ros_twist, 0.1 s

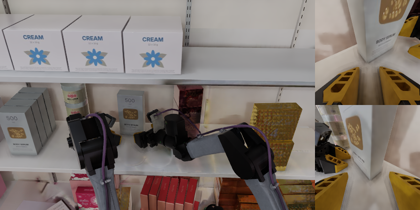R 491 207 40, 67 71 -20, 72 -69 -1, 83. L 490 327 13, 72 -60 -34, -64 -77 1, 37. Camera -348 123 662, 86 3 -51, 4 -100 0

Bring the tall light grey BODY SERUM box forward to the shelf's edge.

right_twist: {linear: {x: 0.020, y: 0.017, z: 0.007}, angular: {x: 0.10, y: -0.08, z: 0.07}}
right_gripper: {position: 0.084}
left_twist: {linear: {x: -0.012, y: 0.014, z: 0.010}, angular: {x: -0.02, y: 0.03, z: 0.01}}
left_gripper: {position: 0.037}
